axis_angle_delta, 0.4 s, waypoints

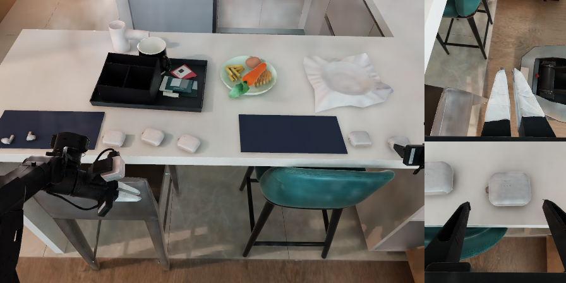R 562 -512 59, 81 6 -58, 8 -100 0, 79. L 358 201 68, 16 -81 -57, -98 -21 1, 8. Camera 5 15 751, 61 2 -79, 6 -100 2

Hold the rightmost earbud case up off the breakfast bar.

right position: 0.4 -0.7 -0.7; rotation: -0.42 -0.90 0.13 0.9; gripper: 8.0
left rotation: -0.84 0.50 -0.22 0.1; gripper: 0.8
